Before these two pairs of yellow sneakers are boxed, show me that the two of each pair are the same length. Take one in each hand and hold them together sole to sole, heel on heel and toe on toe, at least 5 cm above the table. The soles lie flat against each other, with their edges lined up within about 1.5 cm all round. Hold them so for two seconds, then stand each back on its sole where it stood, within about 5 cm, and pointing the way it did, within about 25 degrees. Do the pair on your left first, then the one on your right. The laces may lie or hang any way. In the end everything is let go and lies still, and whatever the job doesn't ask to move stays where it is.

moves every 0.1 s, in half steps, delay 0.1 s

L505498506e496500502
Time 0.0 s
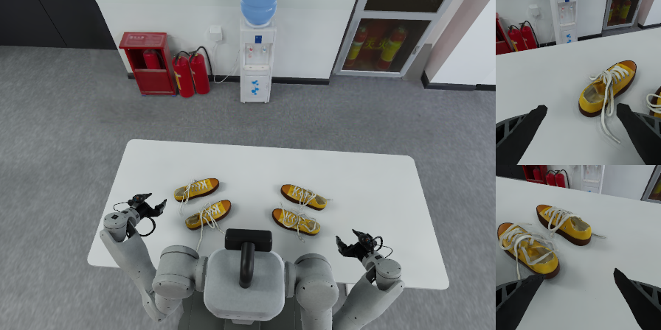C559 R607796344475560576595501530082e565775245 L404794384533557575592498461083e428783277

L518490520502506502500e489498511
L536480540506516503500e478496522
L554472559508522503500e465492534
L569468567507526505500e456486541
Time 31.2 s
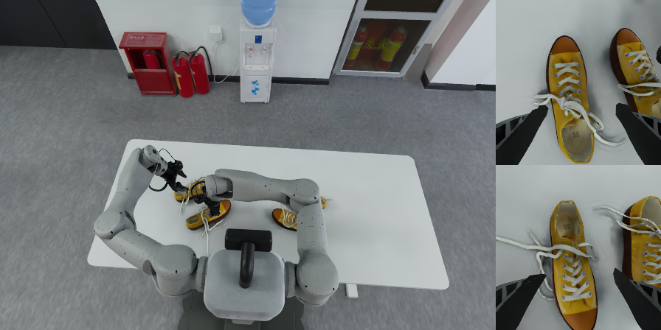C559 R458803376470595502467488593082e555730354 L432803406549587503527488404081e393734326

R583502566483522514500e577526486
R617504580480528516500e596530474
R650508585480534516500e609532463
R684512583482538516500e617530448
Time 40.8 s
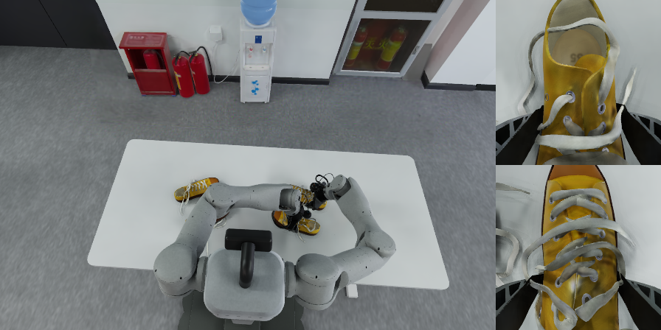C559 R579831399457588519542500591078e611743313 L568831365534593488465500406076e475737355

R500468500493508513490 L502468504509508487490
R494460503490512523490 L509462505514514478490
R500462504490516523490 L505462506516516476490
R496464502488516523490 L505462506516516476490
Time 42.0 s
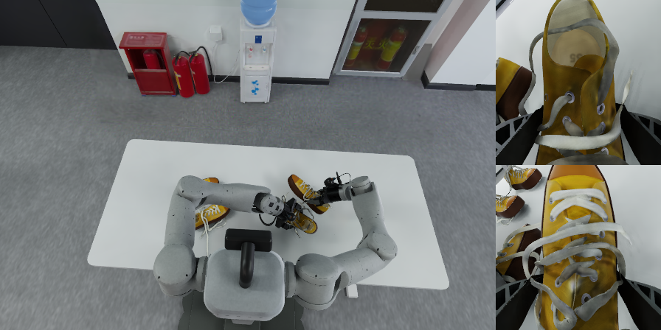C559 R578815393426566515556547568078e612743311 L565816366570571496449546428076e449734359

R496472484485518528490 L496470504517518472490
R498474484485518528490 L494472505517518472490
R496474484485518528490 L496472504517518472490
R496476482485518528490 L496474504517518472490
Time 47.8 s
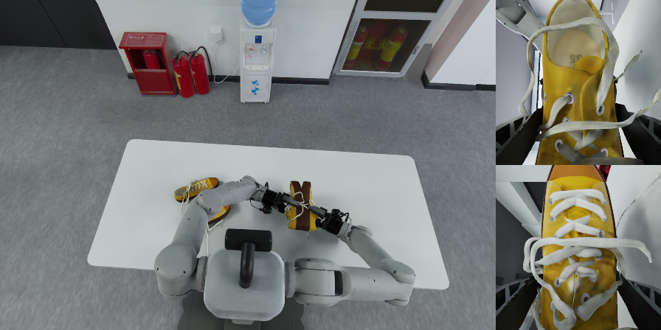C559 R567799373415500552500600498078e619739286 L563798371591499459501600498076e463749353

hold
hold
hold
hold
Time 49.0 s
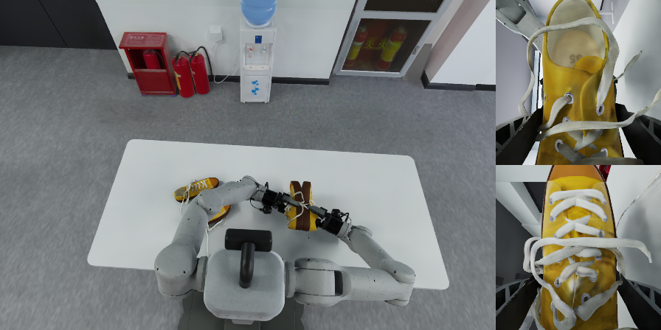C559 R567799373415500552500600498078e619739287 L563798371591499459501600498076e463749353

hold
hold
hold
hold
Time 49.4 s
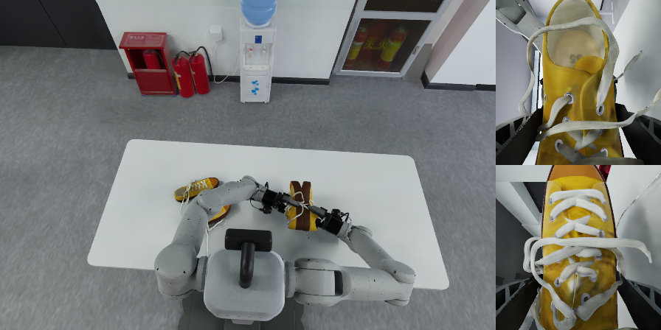C559 R567799373415500552500600498078e619739287 L563798371591499459501600498076e463749353

R510500501 L496500498
R521502504 L492500499
R525502511507494491490 L484504504495494511490
R526502515512490483490 L481508506490486521490
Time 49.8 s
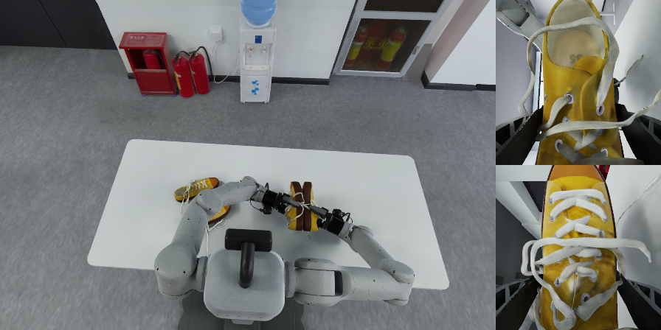C559 R568800373414502550501600499078e619739287 L563798370591499459500600497076e461748353

R527498525516488478490 L479504506486484522490
R523502526516486476490 L480504502486484522490
R519500530516486478490 L488512499487482526490e457454515
R517502528516486478490 L494512497485482526490e471456513
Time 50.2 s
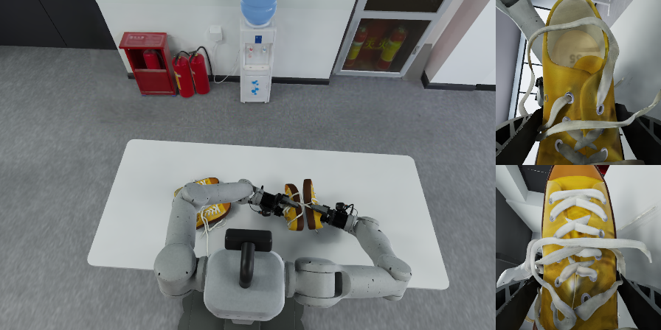C559 R572802376409512541517598510078e618741291 L561800370595511470484598485076e449741357

R515502531518486476490 L497516494487486526490
R515502531518486476490 L500516496487484526490
R513504529518484476490 L500518498485482528490
R511506527518484476490 L500518496485484528490
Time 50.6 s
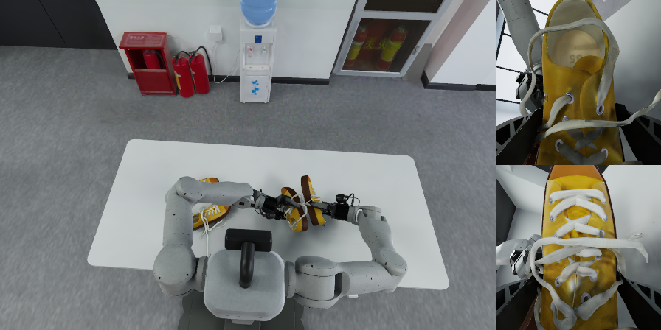C559 R574804381408525531533591524078e616743297 L562803369595526480469591471076e446734359

R509506529518486476490 L502518498485484528490
R509508527518484476490 L502518496485482528490
R507508525517484474490 L503516494485484526490
R507508527517484474490 L507514493485484526490
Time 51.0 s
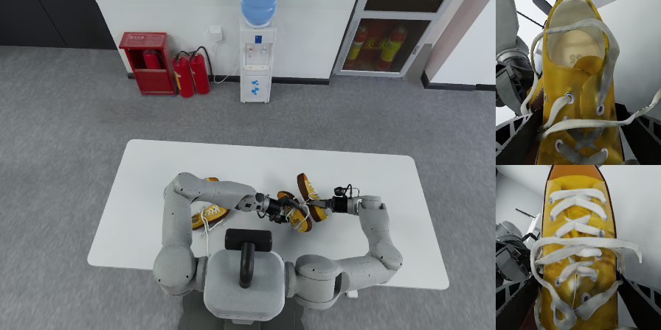C559 R576807385411539524546580540078e615744303 L563807368590543489457578455076e445728360

R507510525518482476490 L508516497485484526490
R504512524516484476490 L507516493485484526490
R504514524515484474490 L506518495485482526490
R502514522517482474490 L507516493485484526490
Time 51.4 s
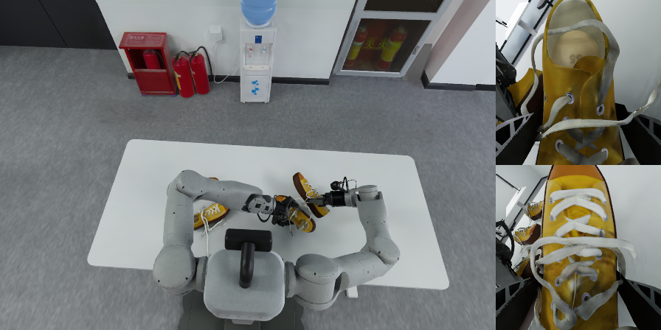C559 R577811390418554518554564555078e613743308 L565811367581558494451563440076e449725361

R500514522518484476490 L506518495485484526490
R504516518516484476490 L506518497485484526490
R502518516516482476490 L504522502485484526490
R500518518516484476490 L506520501484484524490
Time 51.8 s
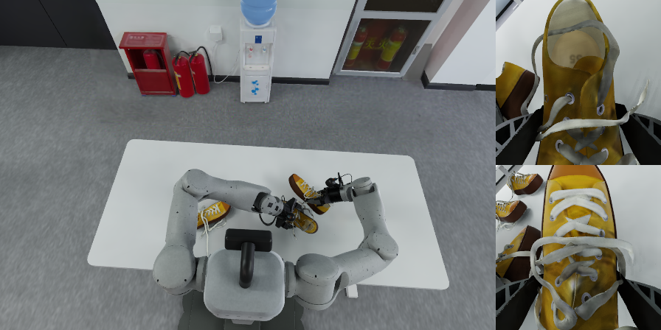C559 R578815394428568515556543571078e612742311 L566816366567574496449542425076e456724361

R500520516516484476490 L506522501484484524490
R499518514514484476490 L504524500486486524490
R499510508509490487490 L502516500492492515490
R499508506509492489490 L502514500493492513490
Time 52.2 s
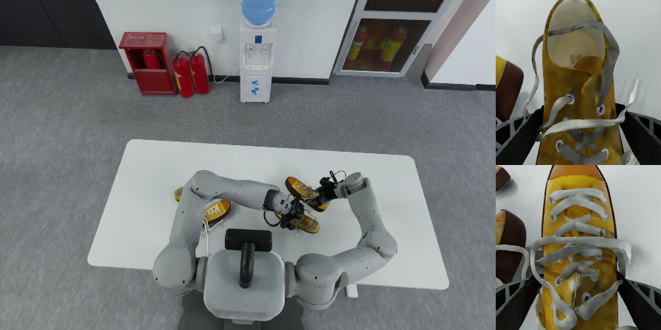C559 R578819397437577515553528580078e612741313 L568819365556583494451527417076e464724360

R505518508510490483490 L498520500490488517490
R503514506508490485490 L500518498490490515490
R501512506507492489490 L500518500491490513490
R501512506509492489490 L498518502491490513490
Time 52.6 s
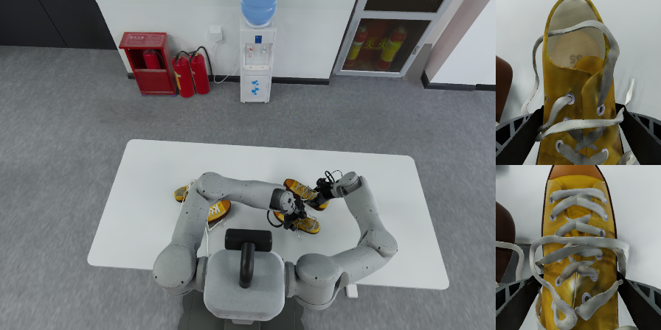C559 R578822398444582516551518584078e612741313 L568822365548587493455518412076e468725359

R500512504509492487490 L498516500491492513490
R502510502505494489490 L498514500493494511490
R504510502505494491490 L498514500495494509490
R504510504505494491490 L496514502495494509490
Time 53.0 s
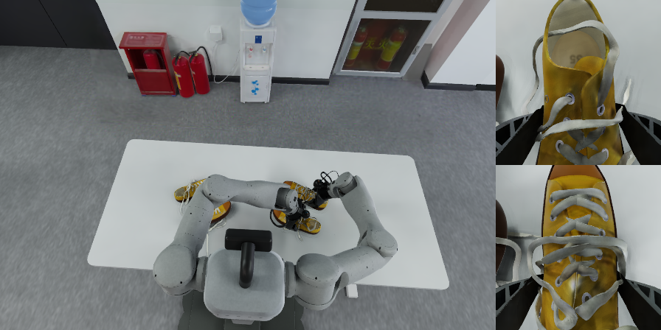C559 R578825399451585517547509588078e612741313 L569825365541591491459509409076e473726357

R500508502505496493490 L494514501495494509490
R500506502505496493490 L494514503495494509490
R504508498503496494490 L494514501495496509490
R506510499503498494490 L494512503495496509490e508518495
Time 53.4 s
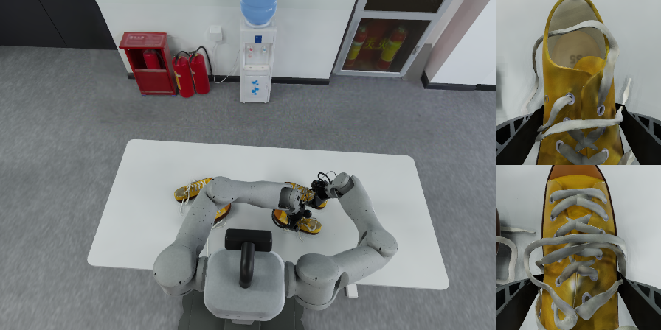C559 R578826399454587518544504590078e612741313 L569826365537592489462505408076e476728356

R504508500 L492510501497496506490e500518496
R504508498 L496510500
R506510497500500498490 L494512503
R506510497 L492512505
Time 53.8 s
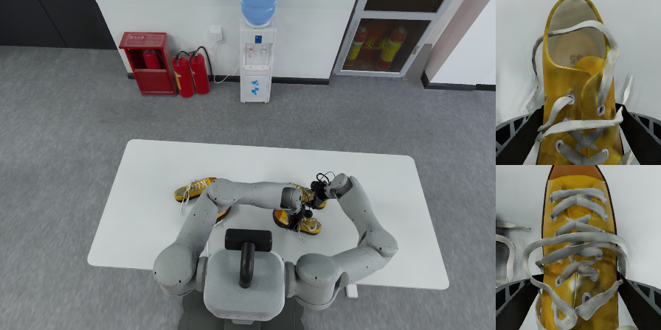C559 R578828399456588519543502590078e612741313 L569827365535593488464502407076e477730355

R502510498500498498490 L492512503
R504510500 L492514503498498504490
R504510500 L494514503
R504510500 L492514501
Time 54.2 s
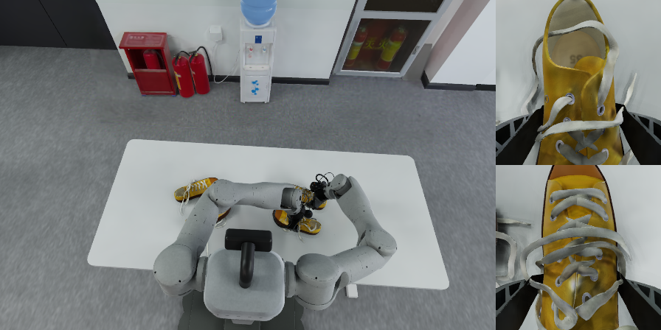C559 R578829399456588519542501591078e612741313 L569829365535593488464502407076e478731355

R504510500 L492512501
R504506500 L492508503e494514499
R504504498 L492506503e494512499
R504504498 L492506501
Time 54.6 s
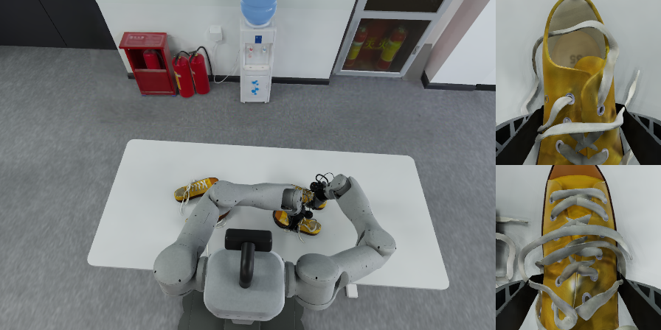C559 R578830399456588519542501591078e611742314 L569830365534593488464502407076e478732355

R504504498 L492506503
R504502500 L492504503
L492504503
L494504503
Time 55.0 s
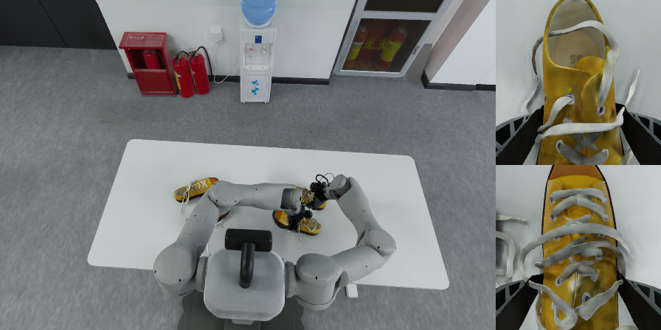C559 R578830399457588519542501591078e611742314 L569830365534593488465501407076e478733355

L496502500
hold
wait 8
R500500500502500498514 L500500500498500500514
R500500500502500498506 L500500500500500500507
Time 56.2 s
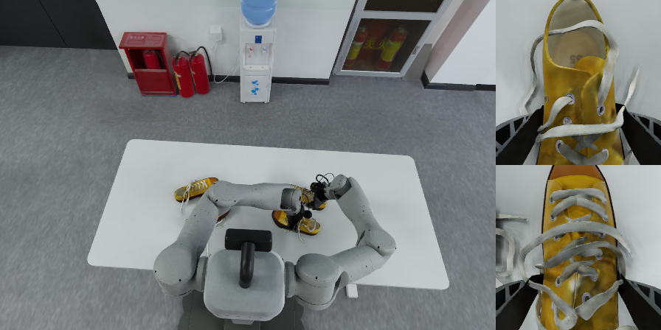C559 R579830399457588519542501591078e611742314 L568830365533593488465500407076e478733355

L502500502500500500506
hold
hold
hold
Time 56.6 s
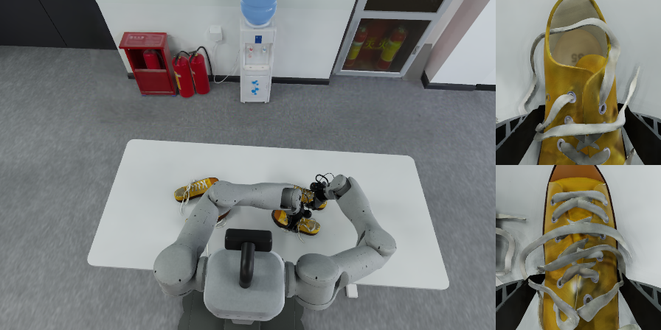C559 R579830399457588519542500591082e612741313 L568830365533594488465500406081e478733355

R502490498498500500500 L500488498
R504478498 L496478500
R504468500498498502500 L496470504
R502468502 L495468507
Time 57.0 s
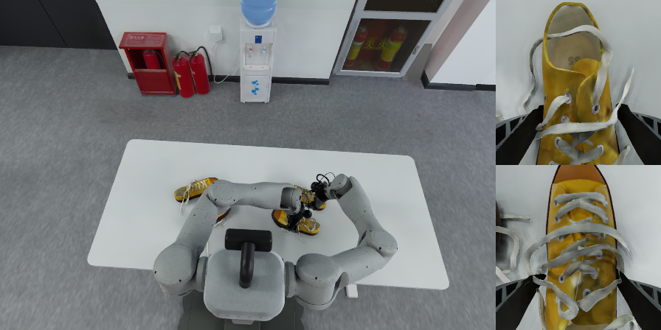C559 R579828398457588518542502591082e612741313 L567828365533594487464500407081e477731355

R504468502498498502500 L497468506
R504468500 L497468506
R506468503500498500500 L494468505
R504470502498496500500 L494468505
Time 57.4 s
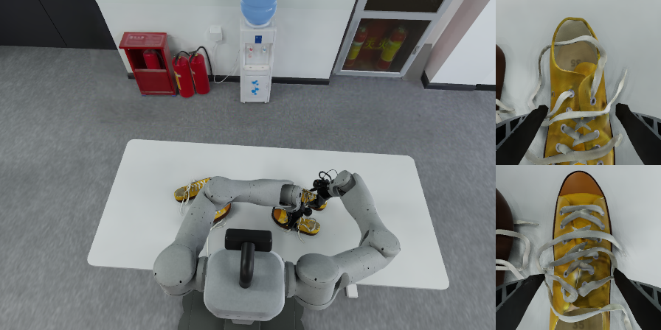C559 R580822398456588516541504591082e613738313 L567822365533594487464500407081e475728357

R504470502 L495468507
R506470501498498500500 L496468504
R506468499498496502500 L496468504
R506468503 L496468504
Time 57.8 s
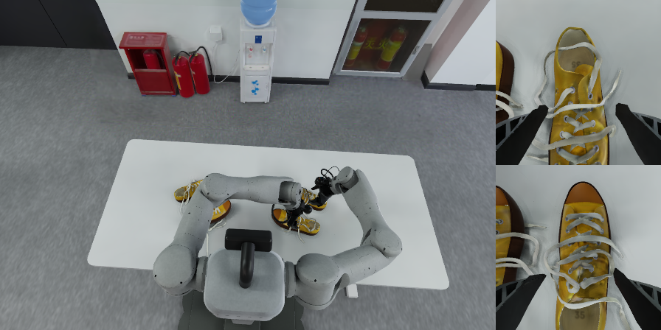C559 R581816397454588513538507592082e614736313 L566817365533594487464500407081e472724358

R508470503500496500500 L495468507
R504470502498496500500 L494468505
R504470502498496502500 L494468505
R506470501 L496468504
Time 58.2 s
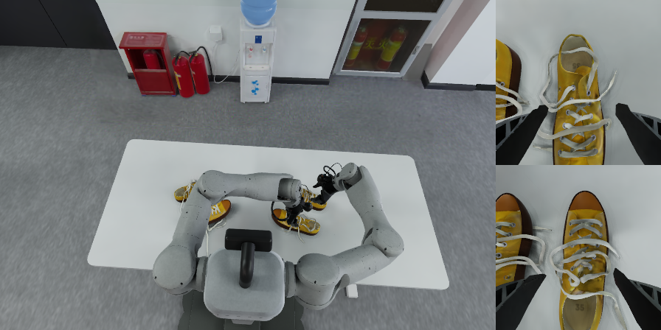C559 R582811397453588510536508593082e614734313 L564811366533594487464500407081e470721359

R506470503500498500500 L496468504
R504470502 L498466504
R500468502 L500466502
R500468502 L500468502
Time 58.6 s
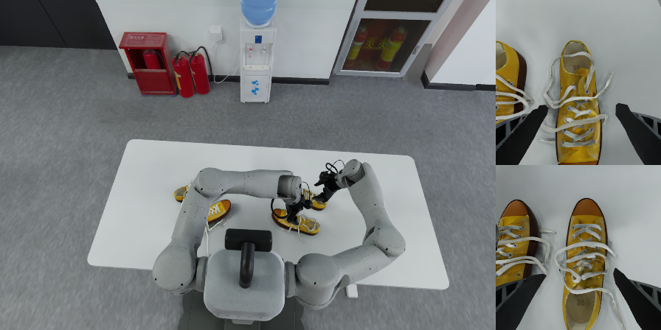C559 R582805397452588509535509593082e614733313 L564805366533594487464500407081e469717359

R500480504 L500480502
R500492502 L500490504
L500496502
L500496502
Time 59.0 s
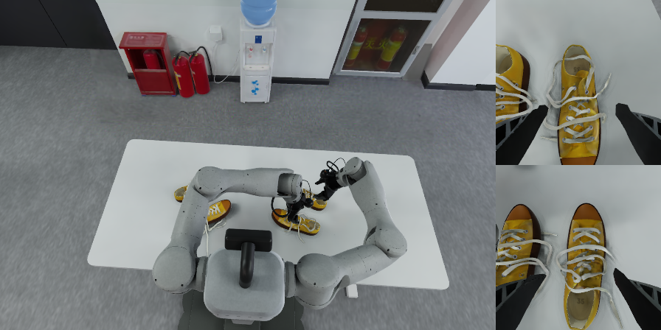C559 R582802397453588509534509593082e615732313 L564802366533593487464500407081e468716359

L500496502
L500496502
hold
hold
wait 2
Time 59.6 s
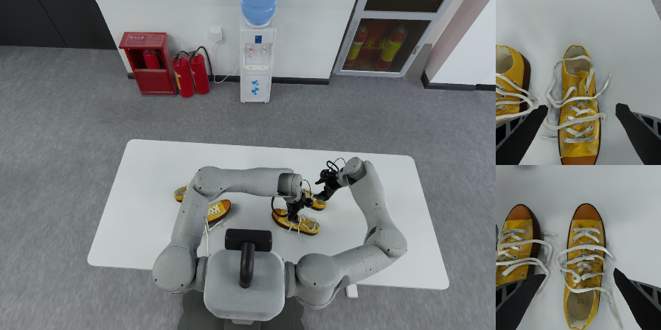C559 R582802397453588509534509593082e615732313 L564802367533593487464500407081e468715359

hold
hold
hold
hold
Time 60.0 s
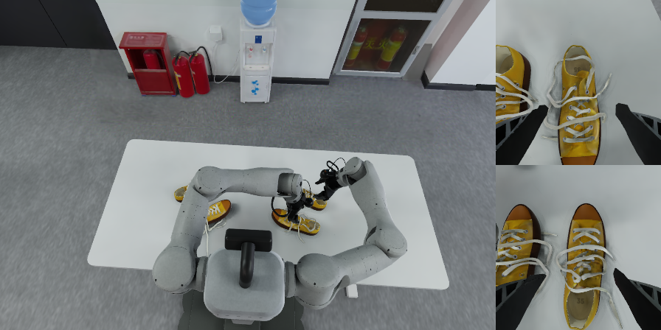C559 R582802397453588509534509593082e615732313 L564802367533593487464500407081e468715359

hold
hold
hold
hold
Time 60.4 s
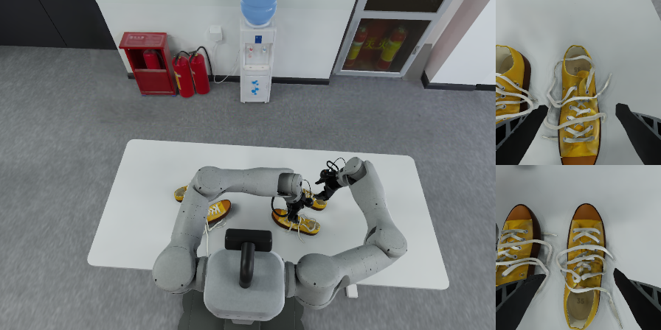C559 R582802397453588509534509593082e615732313 L564802367533593487464500407081e468715359

done
